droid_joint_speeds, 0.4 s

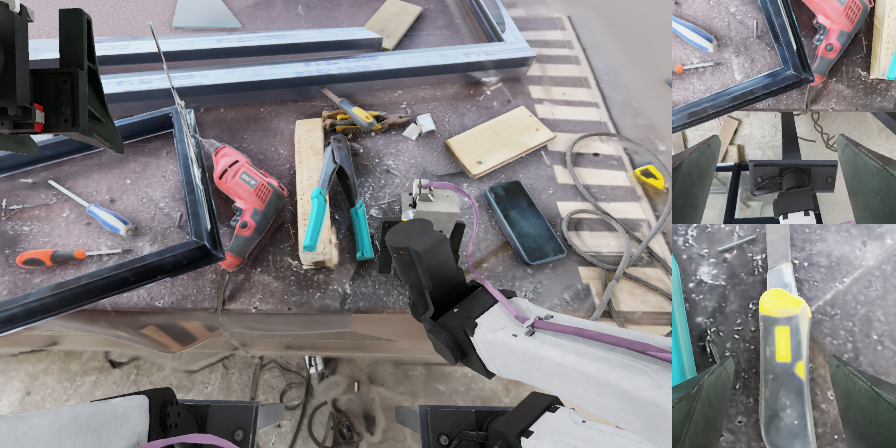R joints 35 81 19 21 31 24, 288 -119 30, 83 -5 -56, -6 -100 0, 70. L joints 12 86 111 -88 6 9, 275 275 316, 46 -1 -89, 2 -100 2, 87. Camera 52 1 570, 46 2 -89, 2 -100 -1

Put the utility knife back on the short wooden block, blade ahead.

[-0.01, -0.01, 0.00, 0.00, -0.02, 0.00, 0.19, 0.00, 0.00, 0.00, 0.00, 0.00, 0.00, 0.00]
